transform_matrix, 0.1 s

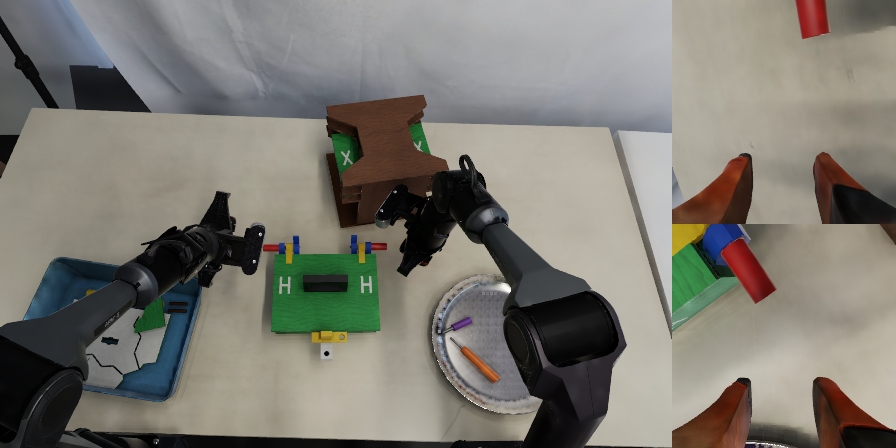R 362 -164 95, 0 11 -99, 84 -53 -6, 35. L 380 183 106, 56 -6 -83, -81 18 -56, 31. Camera 7 -12 878, 46 -1 -89, 3 -100 2
right matrix: 0.536 0.844 -0.003 0.362 0.839 -0.532 0.109 -0.164 0.091 -0.061 -0.994 0.095; gripper: 0.035
left matrix: -0.181 -0.809 0.559 0.380 -0.982 0.178 -0.059 0.183 -0.052 -0.560 -0.827 0.106; gripper: 0.031

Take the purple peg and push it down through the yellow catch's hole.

right matrix: 0.714 0.700 -0.021 0.356 0.696 -0.707 0.129 -0.183 0.075 -0.107 -0.991 0.096; gripper: 0.036
left matrix: -0.357 -0.671 0.650 0.364 -0.932 0.302 -0.200 0.172 -0.062 -0.677 -0.733 0.111
